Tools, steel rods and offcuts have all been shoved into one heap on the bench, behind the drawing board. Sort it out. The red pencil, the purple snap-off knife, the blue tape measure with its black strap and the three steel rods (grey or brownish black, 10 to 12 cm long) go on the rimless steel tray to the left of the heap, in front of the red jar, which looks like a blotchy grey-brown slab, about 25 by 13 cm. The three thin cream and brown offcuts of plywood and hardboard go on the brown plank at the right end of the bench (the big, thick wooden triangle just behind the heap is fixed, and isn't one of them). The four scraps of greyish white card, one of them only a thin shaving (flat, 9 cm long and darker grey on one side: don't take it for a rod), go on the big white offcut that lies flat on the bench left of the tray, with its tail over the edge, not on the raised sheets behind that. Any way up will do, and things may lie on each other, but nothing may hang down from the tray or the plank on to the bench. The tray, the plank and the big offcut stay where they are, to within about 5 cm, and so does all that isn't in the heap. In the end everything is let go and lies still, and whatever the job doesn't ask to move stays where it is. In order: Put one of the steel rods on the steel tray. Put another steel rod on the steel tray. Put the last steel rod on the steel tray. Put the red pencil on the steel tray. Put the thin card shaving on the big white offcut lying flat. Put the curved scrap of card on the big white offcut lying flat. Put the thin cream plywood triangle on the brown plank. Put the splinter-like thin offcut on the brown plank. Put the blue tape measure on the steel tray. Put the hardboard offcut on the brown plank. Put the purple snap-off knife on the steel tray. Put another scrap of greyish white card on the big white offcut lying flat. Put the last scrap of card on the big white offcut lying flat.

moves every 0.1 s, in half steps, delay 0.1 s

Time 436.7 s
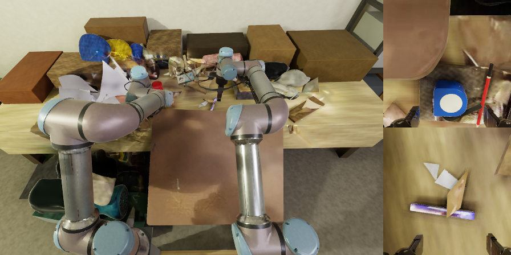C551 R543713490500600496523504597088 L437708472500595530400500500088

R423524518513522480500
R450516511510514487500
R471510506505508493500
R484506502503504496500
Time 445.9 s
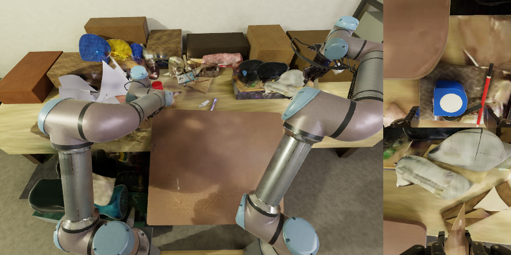C551 R657661462499600508599500512030 L437708472500595530400500500088

hold
R511526506
R541600524502508500490
R575696539502514500490
R572688536502512500490
R586748534502516500490
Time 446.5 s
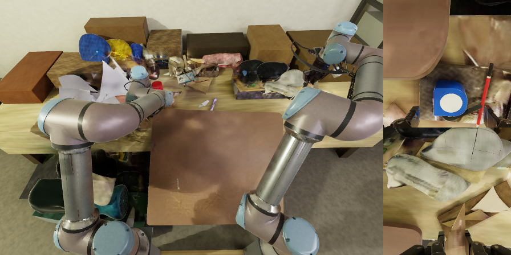C551 R661670464500600509600500510030 L437708472500595530400500500088

R564692521502512500490
R567718513502514500490
R556692506502512502490
R542648502500510502490
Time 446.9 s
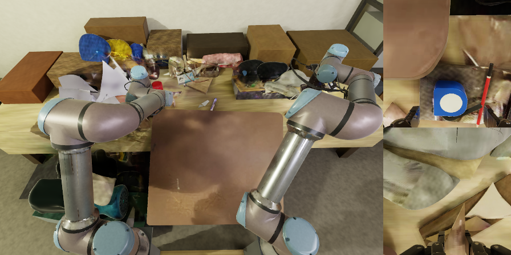C551 R670696467500599510600500504030 L437708472500595530400500500088

R526600500500506502490
R514558500
R506530499
R502516500
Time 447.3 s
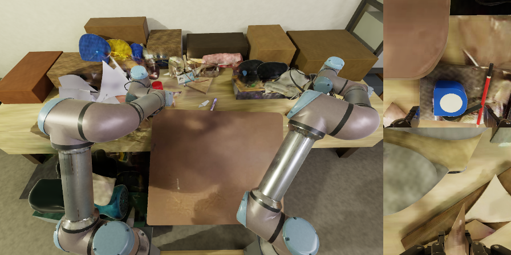C551 R674709467500599510600500501030 L437708472500595530400500500088

R500510500
R500508500
R500506500
R500506500
R500504500
